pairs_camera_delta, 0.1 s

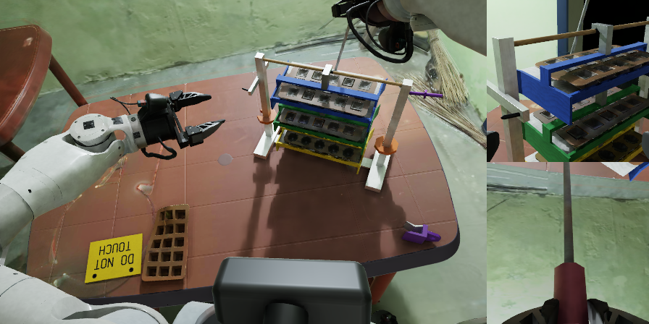R 208 -294 626, -9 -31 95, -97 26 0, 17. L -71 -115 769, 92 -29 26, 39 73 -56, 82. Camera 851, -14 -55 -82

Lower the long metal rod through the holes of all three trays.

R: position x=+0 y=-2 z=+4 rotation rx=-1.3 ry=-0.1 rz=+0.3 grip=-17 | L: position x=+0 y=+0 z=+0 grip=+1
